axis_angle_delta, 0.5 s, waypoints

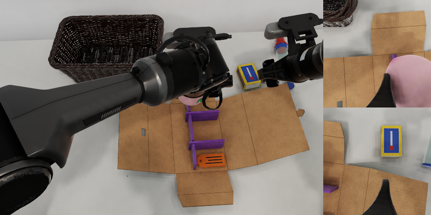R 369 -229 129, 44 7 -90, 16 -99 0, 62. L 339 -35 135, 43 -3 -90, -2 -100 2, 54. Camera 6 11 625, 50 4 -86, -1 -100 -5

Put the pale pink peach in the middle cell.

right position: 0.0 0.0 0.0; gripper: 6.2
left position: -3.9 -3.4 -2.8; rotation: 0.42 -0.04 0.90 2.6; gripper: 4.9
